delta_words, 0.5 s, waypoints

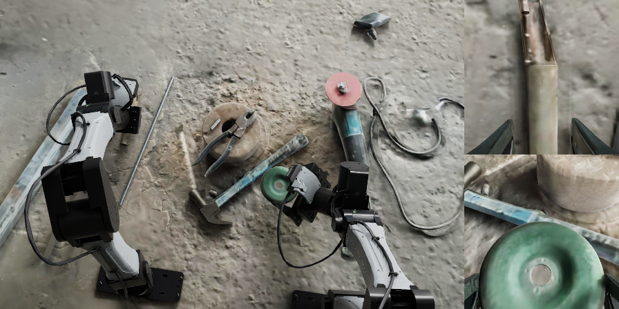R 128 988 199, -71 59 40, 49 0 87, 91. L -269 1031 392, 6 93 35, 99 -1 -15, 45. Camera 1049, 0 96 27, 100 0 0

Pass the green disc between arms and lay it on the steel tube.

R left 66 up 48 near 9 ccw 10 close 5 L up 30 near 9 cw 1 open 1
